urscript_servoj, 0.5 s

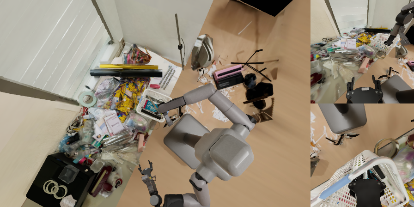R joints 89 3 -119 -66 4 -12 56, 453 51 47, 8 9 -99, 27 96 11, 14. L joints 45 17 -58 -119 -13 25 -70, 259 426 154, 74 -32 -59, -40 -92 -1, 70. Camera 395 158 1406, 10 -10 -99, -74 -68 0
servoj([1.5537, 0.0528, -2.0834, -1.1456, 0.0684, -0.2062, 0.9733]) # right
rq_move(203) # right
servoj([0.7789, 0.3040, -1.0203, -2.0812, -0.2187, 0.4429, -1.2223]) # left
rq_move(0) # left

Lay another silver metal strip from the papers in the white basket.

servoj([1.5120, 0.0423, -2.0884, -1.1096, 0.0472, -0.2107, 0.9536]) # right
rq_move(255) # right
